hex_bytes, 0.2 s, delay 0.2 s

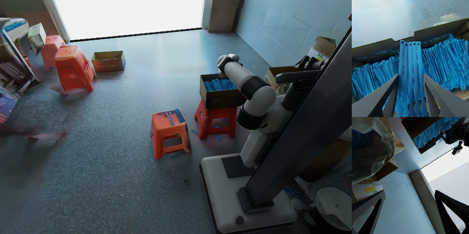R 664 572 853, -12 64 76, -87 -43 23, 89. L 366 814 1121, 8 80 60, 99 -1 -13, 43. Camera 1375, 0 74 67, 100 0 0

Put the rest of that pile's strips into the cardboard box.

80080080080080080001D8528B48358008008008B5
